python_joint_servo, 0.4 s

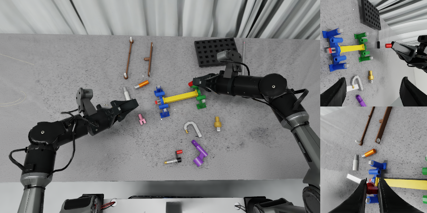R joints 10 92 -75 56 49 -26, 381 -66 160, 42 71 -56, 32 -70 -64, 11. L joints 7 64 -48 -71 62 18, 277 146 189, 57 -73 -37, -6 -49 87, 64. Camera 61 52 740, 37 0 -93, 2 -100 0
right.servo_j([0.168, 1.601, -1.311, 0.981, 0.857, -0.462])
right.gripper.move(0.011)
left.servo_j([0.116, 1.118, -0.835, -1.241, 1.083, 0.308])
left.gripper.move(0.064)

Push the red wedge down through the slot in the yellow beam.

right.servo_j([0.250, 1.645, -1.281, 1.339, 0.824, -0.656])
right.gripper.move(0.000)
left.servo_j([0.087, 1.177, -0.884, -1.281, 1.096, 0.104])
left.gripper.move(0.058)
